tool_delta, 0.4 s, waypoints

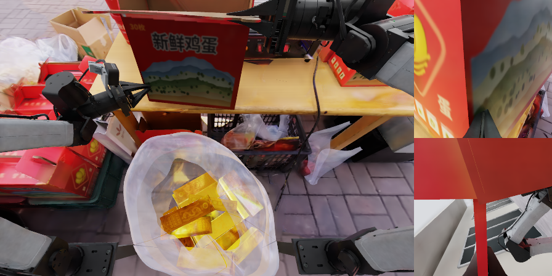R 49 152 327, -99 4 16, -3 92 -39, 3. L -179 366 378, 85 3 53, 53 -9 -84, 0. Camera 444, 0 87 49, 100 -1 0

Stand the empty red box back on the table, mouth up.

R511518506498493499497 L503494504498504508500
